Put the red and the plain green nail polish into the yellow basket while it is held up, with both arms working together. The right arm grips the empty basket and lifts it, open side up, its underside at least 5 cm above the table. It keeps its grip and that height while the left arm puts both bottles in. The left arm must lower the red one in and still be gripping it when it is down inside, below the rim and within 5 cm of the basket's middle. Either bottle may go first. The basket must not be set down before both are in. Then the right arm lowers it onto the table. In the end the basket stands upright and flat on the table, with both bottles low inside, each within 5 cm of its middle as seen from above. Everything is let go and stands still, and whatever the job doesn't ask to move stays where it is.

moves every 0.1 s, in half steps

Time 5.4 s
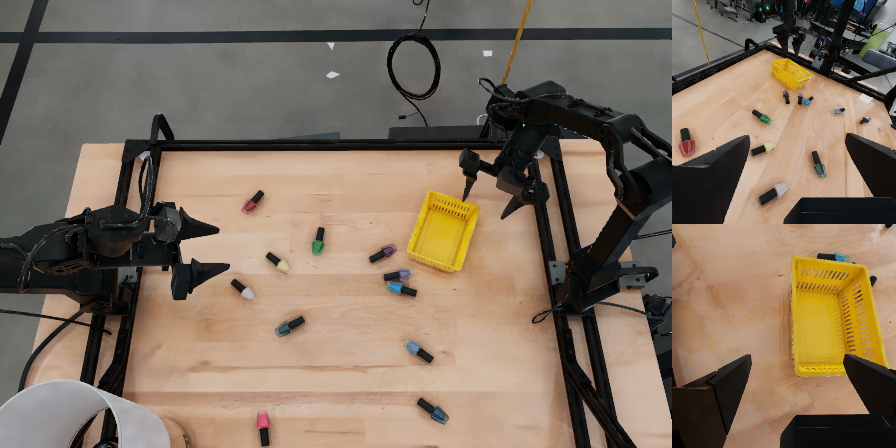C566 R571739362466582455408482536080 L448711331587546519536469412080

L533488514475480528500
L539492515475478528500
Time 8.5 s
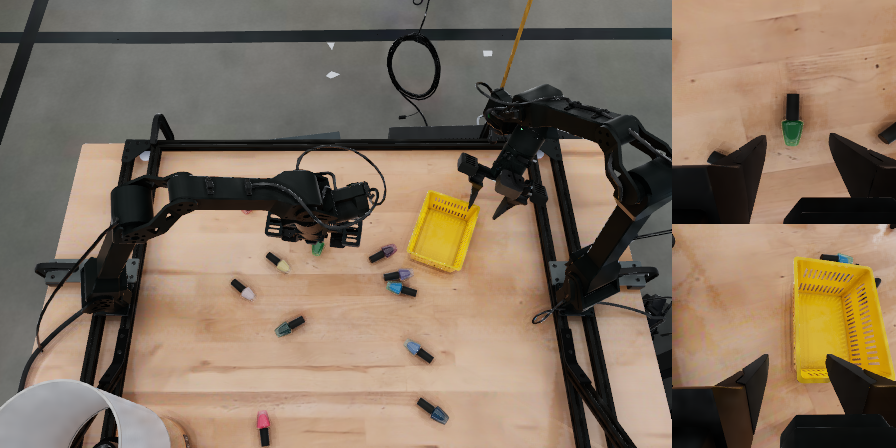C566 R570740360467582454408482535043 L486746349504598517599498485049

R488516482500500500481 L498524499502504501495
R488516484499500502492 L498524499502504501500
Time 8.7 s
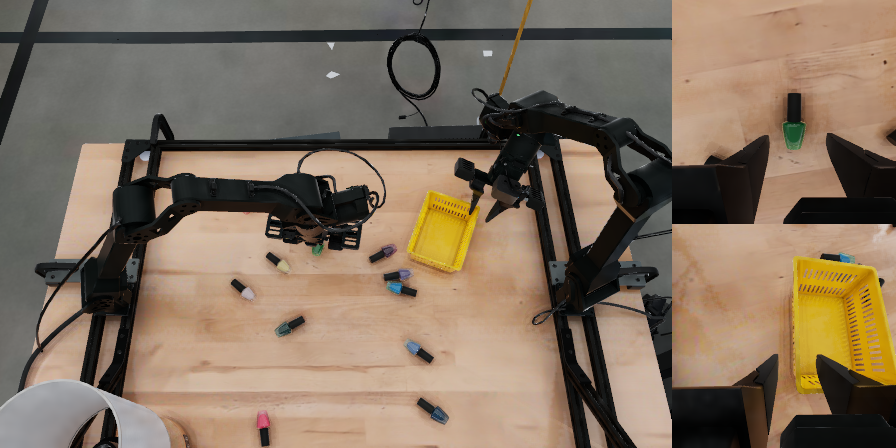C566 R569742358466582454408482535031 L486749349504598518599499484046

R489518487 L498524499500504500500
R489520488 L499524502
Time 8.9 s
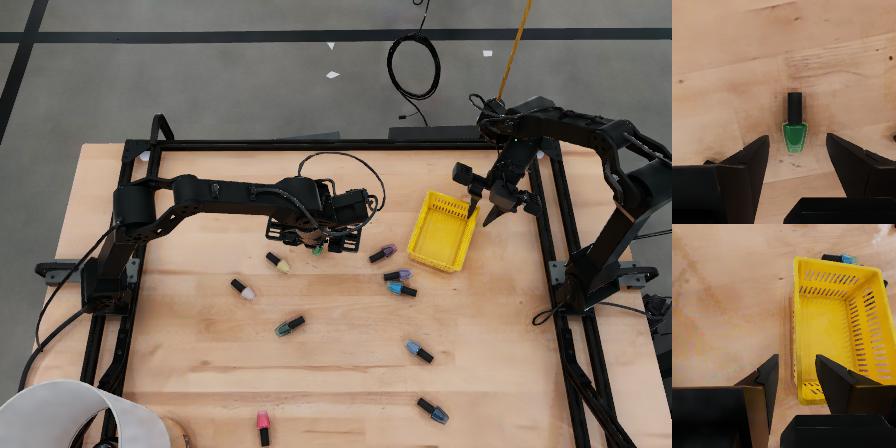C566 R568744357466582454408481535030 L486751349504598518598499483046

R491520489 L499526502500502500500
R491520487 L499524502
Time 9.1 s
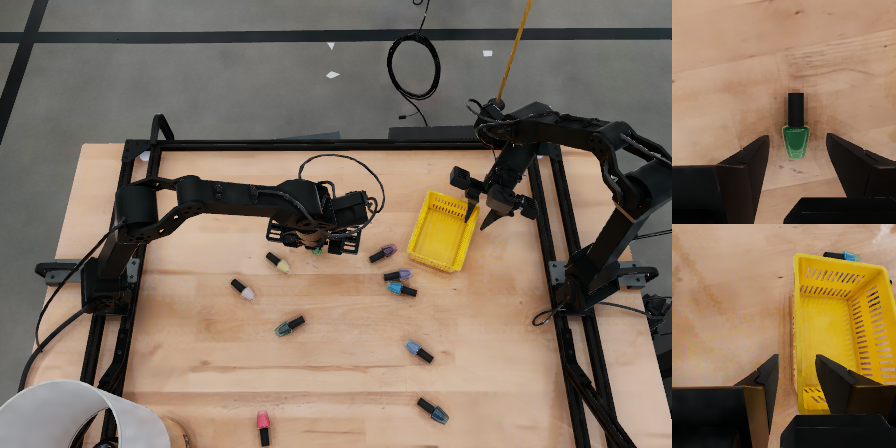C566 R567746356466582454408481535030 L486754349504598518598499482046

R491520487 L501520502
R493510494 L499512502
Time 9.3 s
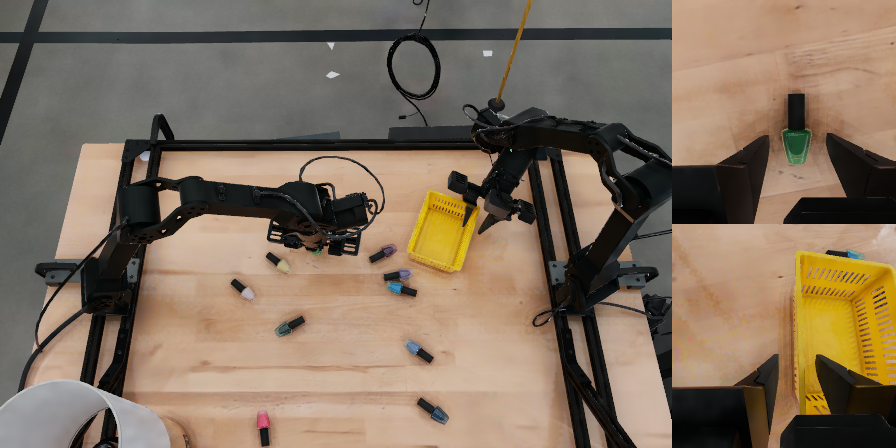C566 R566748355466582454408481535030 L486755349504598518598499482046

R495508496 L499512502
R493512494 L499514504
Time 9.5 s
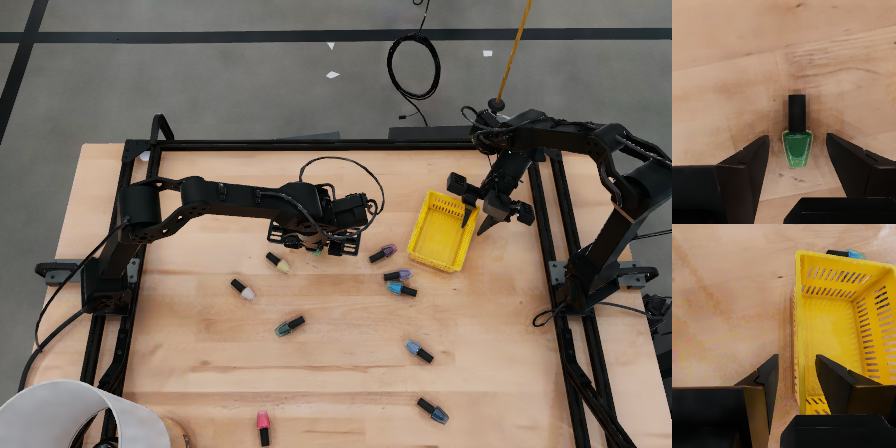C566 R566749354466582454408482535030 L486756349504598518598499482046

R495508494500500500469 L501510502500500500460
R498502499500500500469 L500502500500500500460
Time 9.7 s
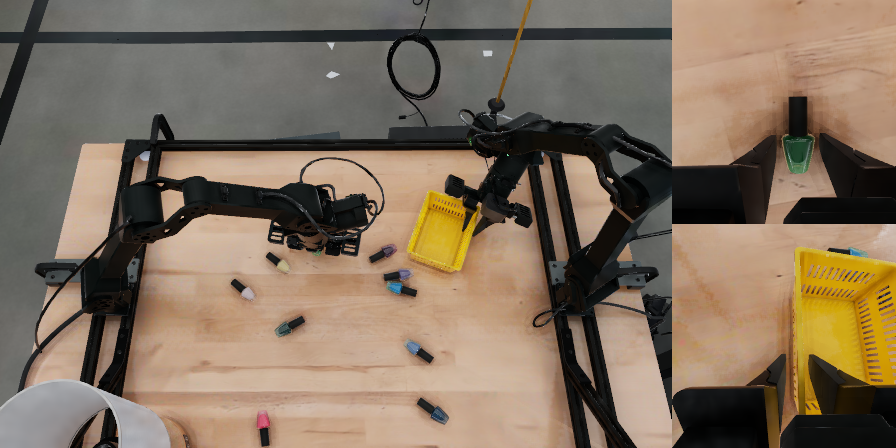C566 R565750354466582454408481535011 L486757350504598518598499482030

R500500500500500500482 L498500499499502502466
L500500500500502500474
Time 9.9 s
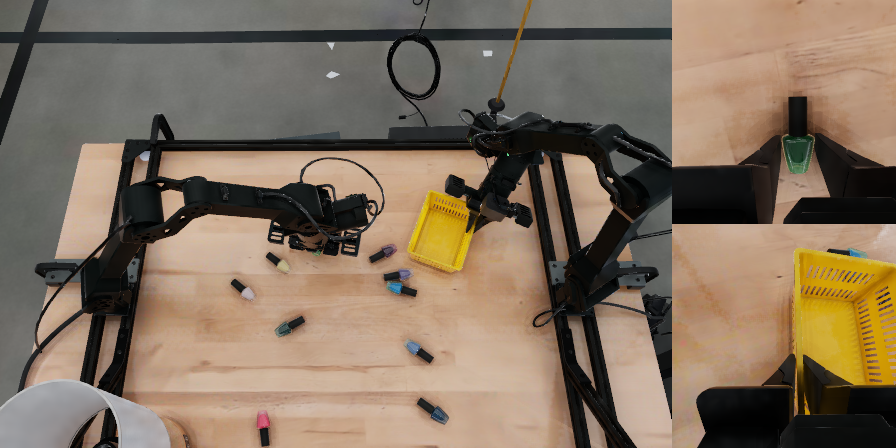C566 R565749354466582454408481535003 L486757350504598518598499482026

L500500500500500500475
L500500500500500500475
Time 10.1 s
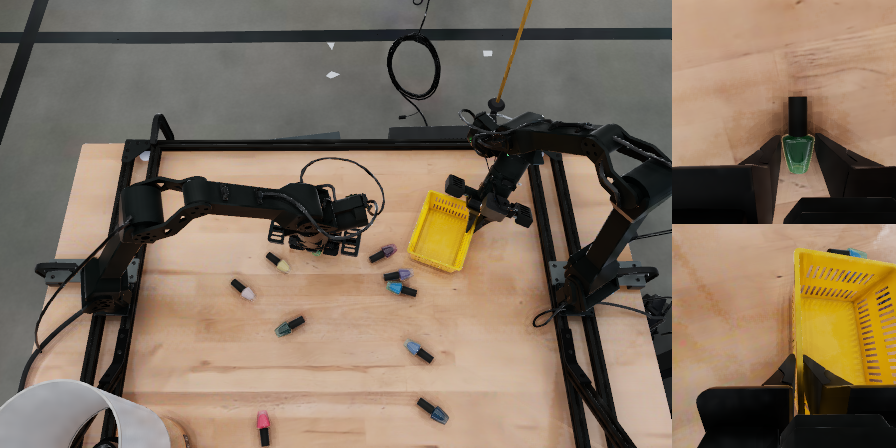C566 R565749354466582454408481535003 L486757350504598518598499481026

R500490500 L499490498
R500480500 L499482496
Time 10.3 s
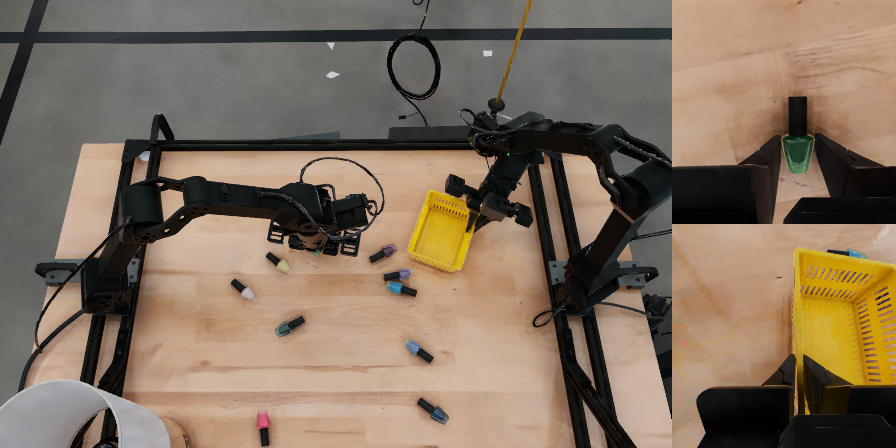C566 R566748354466582454408481535003 L485757350504598518598499481026

R500476500 L499474496
R499476502 L501474496
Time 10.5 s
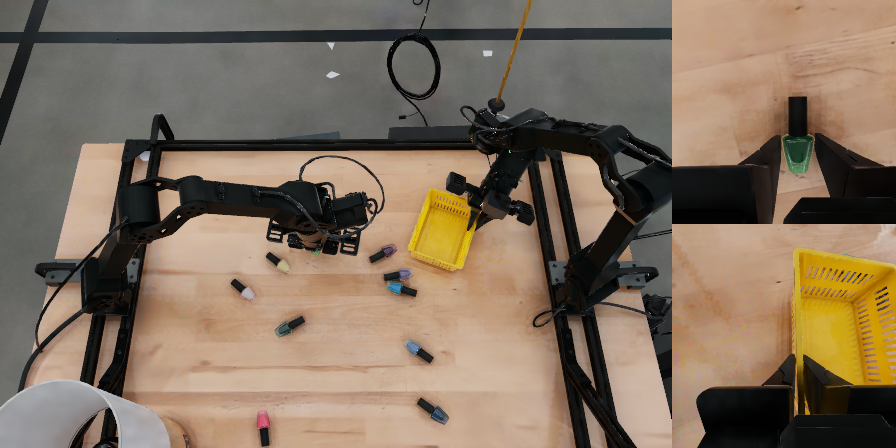C566 R566746354466582454408482535003 L485754349504598517598499481026

R502476501 L499474496
R502474501 L501474496
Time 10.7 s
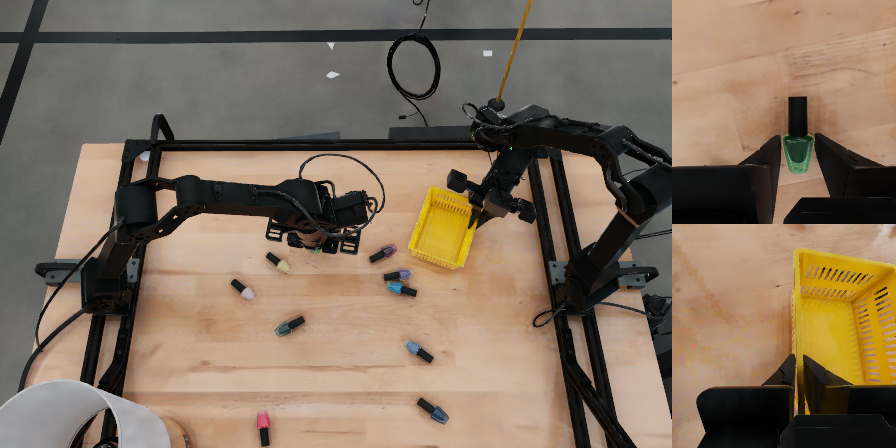C566 R566744354466582454408482535003 L485752349504598517598499481026

R501474498 L499474496
R500476500 L499474496
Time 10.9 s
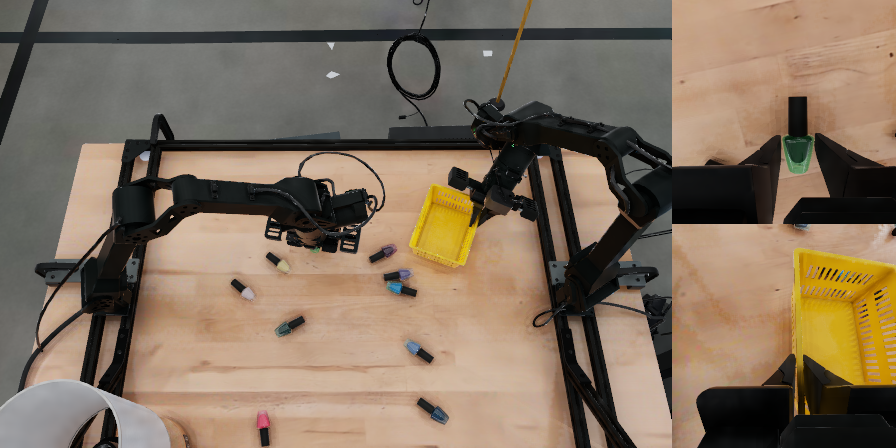C566 R566741354466582454408482535003 L485749348504598517598499481026

R500484500 L499484496
R500494500 L501494498
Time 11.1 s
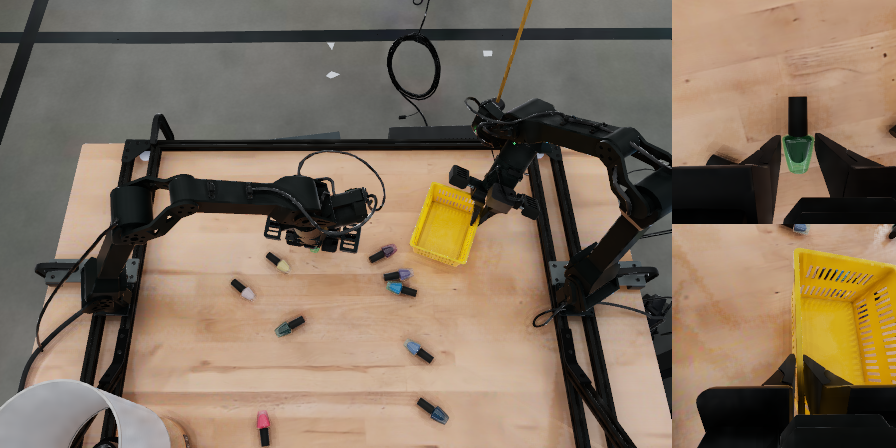C566 R566740354466582454408482535003 L485748348504598517598499481026

hold
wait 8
L503484505504504501490
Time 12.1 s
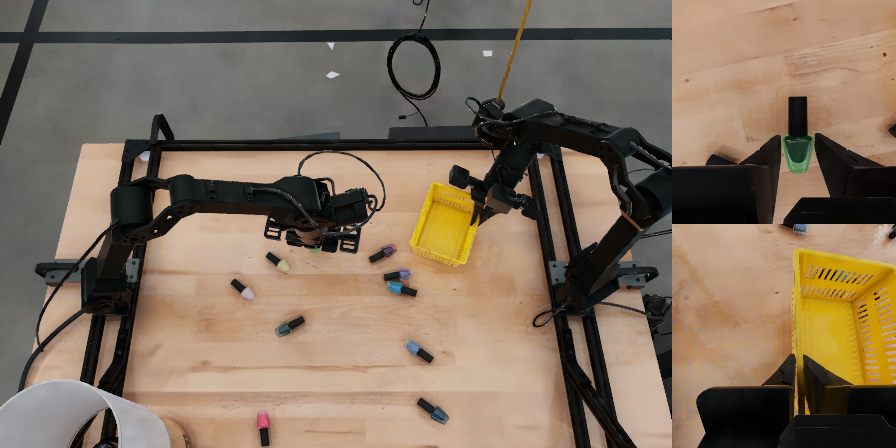C566 R566740354466582454408482535003 L485748348504598518598499481026

L505442520514518502490
L503396532525532501490
